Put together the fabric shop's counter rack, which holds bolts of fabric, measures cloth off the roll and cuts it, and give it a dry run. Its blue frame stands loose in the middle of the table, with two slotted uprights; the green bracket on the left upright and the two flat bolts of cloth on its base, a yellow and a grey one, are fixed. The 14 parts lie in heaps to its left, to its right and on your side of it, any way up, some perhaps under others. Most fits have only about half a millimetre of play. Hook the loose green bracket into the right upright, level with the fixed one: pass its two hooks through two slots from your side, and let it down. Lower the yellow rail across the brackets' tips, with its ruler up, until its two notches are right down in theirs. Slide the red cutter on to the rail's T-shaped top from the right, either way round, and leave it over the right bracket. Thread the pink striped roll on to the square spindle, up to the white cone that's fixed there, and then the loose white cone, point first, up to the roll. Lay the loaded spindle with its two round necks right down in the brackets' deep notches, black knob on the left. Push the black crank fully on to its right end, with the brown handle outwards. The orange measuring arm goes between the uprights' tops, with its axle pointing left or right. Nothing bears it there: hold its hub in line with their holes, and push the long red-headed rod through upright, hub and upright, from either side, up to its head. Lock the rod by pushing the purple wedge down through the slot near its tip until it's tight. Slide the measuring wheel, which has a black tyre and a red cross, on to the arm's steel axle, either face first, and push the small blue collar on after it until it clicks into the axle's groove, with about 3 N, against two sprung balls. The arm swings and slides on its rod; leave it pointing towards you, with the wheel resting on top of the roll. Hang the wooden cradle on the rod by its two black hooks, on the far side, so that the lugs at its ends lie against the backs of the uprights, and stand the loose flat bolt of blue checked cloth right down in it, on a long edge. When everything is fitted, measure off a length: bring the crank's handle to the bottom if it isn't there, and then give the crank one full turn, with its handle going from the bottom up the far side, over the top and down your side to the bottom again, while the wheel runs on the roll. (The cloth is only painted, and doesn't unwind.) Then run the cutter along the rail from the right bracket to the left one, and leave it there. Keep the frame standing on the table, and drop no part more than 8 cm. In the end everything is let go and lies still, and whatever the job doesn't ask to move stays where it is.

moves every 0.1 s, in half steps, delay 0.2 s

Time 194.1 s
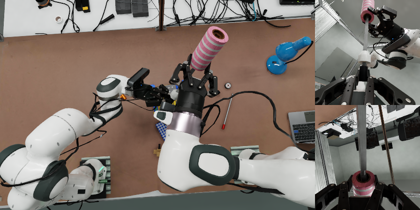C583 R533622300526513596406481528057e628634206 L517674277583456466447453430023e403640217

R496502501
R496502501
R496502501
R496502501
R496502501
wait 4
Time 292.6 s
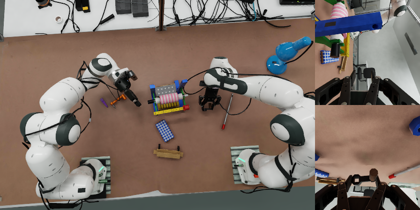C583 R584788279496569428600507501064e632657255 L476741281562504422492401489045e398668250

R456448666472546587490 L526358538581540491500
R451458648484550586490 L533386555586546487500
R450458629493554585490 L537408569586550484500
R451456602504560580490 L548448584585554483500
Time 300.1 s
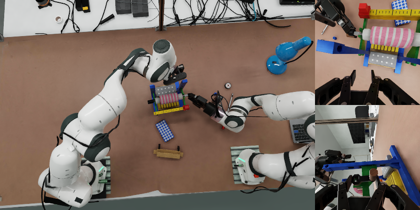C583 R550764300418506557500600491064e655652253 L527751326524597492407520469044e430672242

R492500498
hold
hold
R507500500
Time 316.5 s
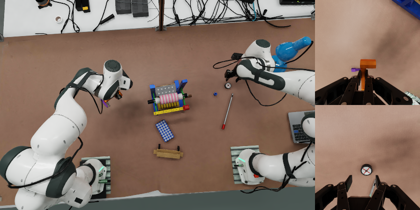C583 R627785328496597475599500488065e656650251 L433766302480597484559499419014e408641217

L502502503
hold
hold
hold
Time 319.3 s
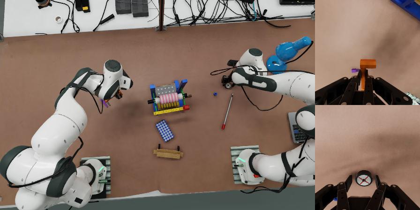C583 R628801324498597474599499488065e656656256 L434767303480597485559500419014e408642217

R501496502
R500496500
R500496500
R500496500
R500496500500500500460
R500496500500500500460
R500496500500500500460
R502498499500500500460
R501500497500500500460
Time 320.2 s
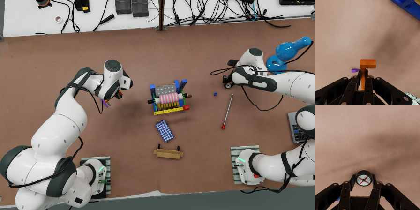C583 R628801324498597475599499488046e656656256 L434767303480597485559500419014e408642217

R501500497498500501460
R501500497498500501460
hold
hold
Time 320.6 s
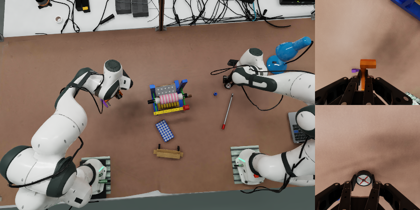C583 R628801324498597475599499488044e656655256 L434767303480597485559500419014e408641217

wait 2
R501486497 L513486498506494498490
R501472497 L529474497511488498490
R497444495 L556448490520478494490
R492418491 L578424483528470488490
R466394465500498507490 L606396474536460482490
R441378439499496513490 L620376464540452477490
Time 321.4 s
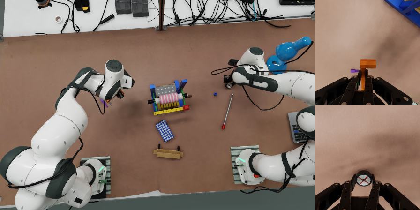C583 R629797324499597474599498488044e655654254 L438764304481597488565503424014e408641215

R418370413498492518490 L627368452540446470490
R411368401497490521490 L628368446538444464490
R408368398499488523490 L626372447535442459490
R411370401501488526490 L625376449530442455490
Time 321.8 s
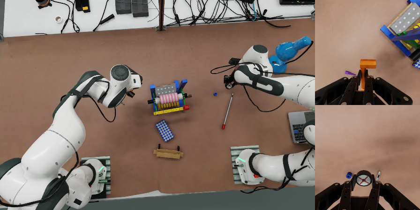C583 R623784319496596473599501488044e653646246 L453749303488599502580511440014e406637207

R410372407502486528490 L624378451525442451490
R408372412503486529490 L625380453523442448490
R406372419504484531490 L626380455519444446490
R400370425504482534490 L626380455515444444490
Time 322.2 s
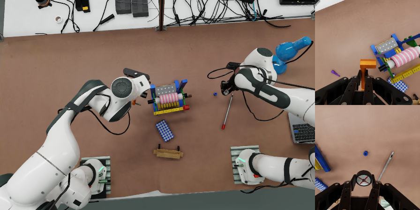C583 R608765305488595471599511493044e648636228 L473729298503598519595504468014e401633194

R395368431506480537490 L623382457509448443490
R388368436505480540490 L621382461505450443490
R381366443508478543490 L605394469501458448490
R377366448507476546490 L592406476500464454490
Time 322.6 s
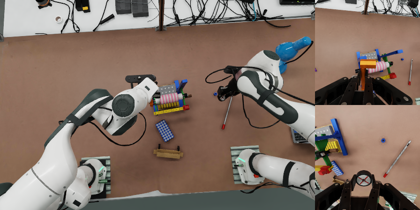C583 R593744291475592469596526501044e643632208 L495710293521592533598478499014e398632187

R372362459508474550490 L571426480497474461490
R368356467507472553490 L558442485496480466490
R364352479510470556490 L543454488496484473490
R362350486509470559490 L534462489497488478490
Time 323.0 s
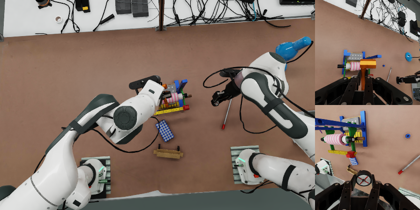C583 R577727282462586468589544511044e641631197 L508697289532586539590459515014e398632184

R360350494510468564490 L525472490498492482490
R361350498509466566490 L516480491498496487490
R369362507510466564490 L510486493498498489490
R376374514507466560490 L508488494499498491490
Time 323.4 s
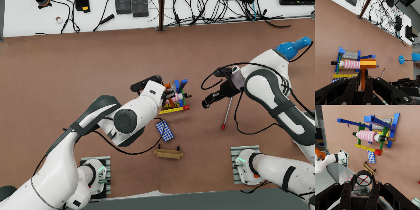C583 R558708277446576465573564525044e640631194 L512693289536584541586453520014e398632184

R389400522505472553490 L508490494499498491490
R399422526502476545490 L508490494499500491490
R410456521499482534490 L505492494498500494490
R415480514498488526490 L501494494
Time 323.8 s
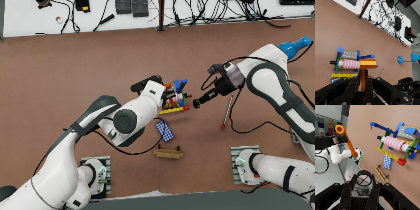C583 R544693276435565460553576537044e641631197 L513692289537583541585452521014e398632184

R434486514499492520490 L498496497
R448484516500496517490 L496498498
R463476520501498516490 L496498498
R470472523501500516490 L494500499
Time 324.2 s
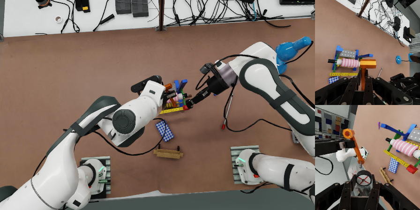C583 R536693275433560456546580539044e641631203 L514691288539583540584450522014e398632184

R470472523501500516490 L494502499
R470472523501500516490 L496504501
R476478521501498512490 L496504501
R483488514500498507490 L497504499
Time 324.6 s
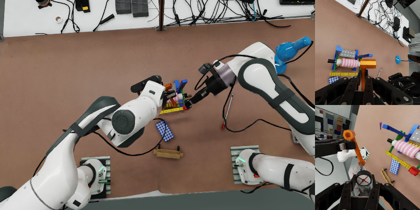C583 R534692276432558456544581540044e641631205 L514691288539583540584450522014e398632183

R488494508 L499504498
R494498502 L499502498
hold
R502500496
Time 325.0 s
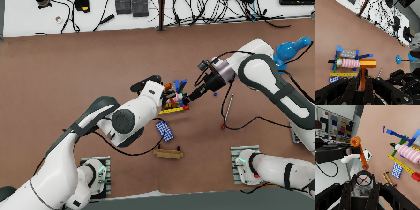C583 R532690278430555455540583540044e641632208 L514691288539583540584450522014e398632184

R505500497
R505500497
R505500497
R505500497
R505500497
R505500497
R505500497
R505504497
R503508498503502501490
R501512497
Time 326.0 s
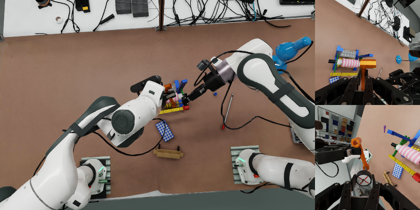C583 R531690278430555455539583540044e641632208 L514691288539583540584450522014e398632183

R499514496
R497514495
R494512495
R495512496
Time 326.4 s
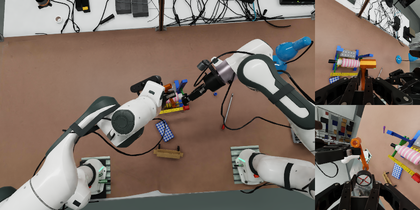C583 R531690278430556456540582541044e641632208 L514691288539583540584450522014e398632183

R497512495
R495510493
R497508492
R495506493
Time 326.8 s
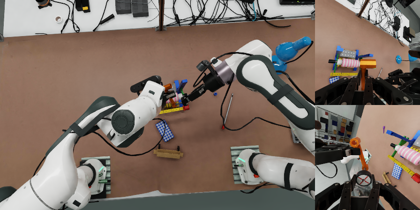C583 R531691278430556456540582541044e641632208 L514691288539583540584450522014e398632183

R494504495
R495506496
R494508499
R496508498
R498510497
R495510493
R494510492
R493508493
R494506495
R492508496
R493510497
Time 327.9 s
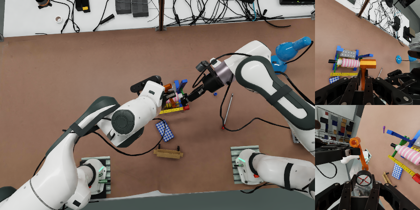C583 R530691278430556456540582541044e641632208 L514691288539583540584450522014e398632183

R492510496
R492510496
R492510496
R493510497
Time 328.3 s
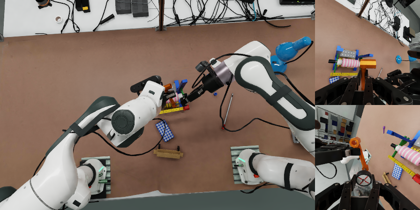C583 R530691278430556456540582541044e641632208 L514691288539583540584450522014e398632183

R493510497
R495508496
R495508496
R495508496
R496504498
R498502497
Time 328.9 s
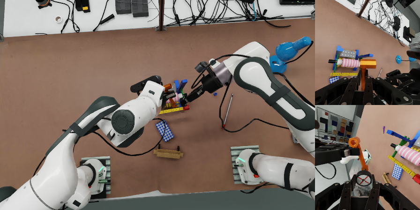C583 R529692277429556457540582541044e640632208 L514691288539583540584450522014e398632183

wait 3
R493504497
R487508495
R478512493
R473516492
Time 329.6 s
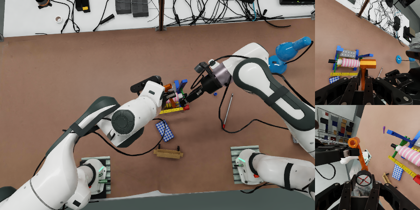C583 R529693277429556457540582541044e640632208 L514691288539583540584450522014e398632183

R472518495
R474518494
R478514496
R481512496
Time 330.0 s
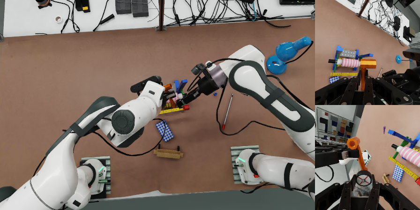C583 R526694276429556457540582541044e640632208 L514691288539583540584450521014e398632183

R487510499
R490508500
R493506500
R493504500
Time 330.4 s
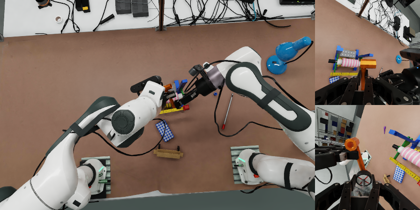C583 R524696276429556457540582541044e640632209 L514691288539583540584450521014e398632183

R494504502
R494504502
R496504501
R496502501
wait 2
